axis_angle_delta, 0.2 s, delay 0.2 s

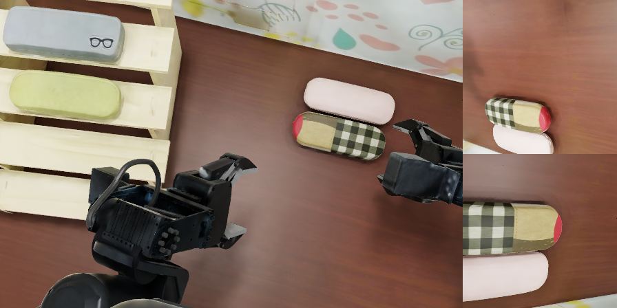R 433 -179 105, 37 50 -78, 90 0 43, 77. L 280 31 220, 40 -47 -79, 91 7 42, 80. Camera 163 16 932, 23 6 -97, 26 -96 0

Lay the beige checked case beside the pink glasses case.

right position: -0.7 -0.8 0.9; rotation: -0.43 0.87 -0.24 0.4; gripper: 7.8
left position: 0.0 0.0 0.0; rotation: -0.12 -0.82 0.56 0.1; gripper: 8.0
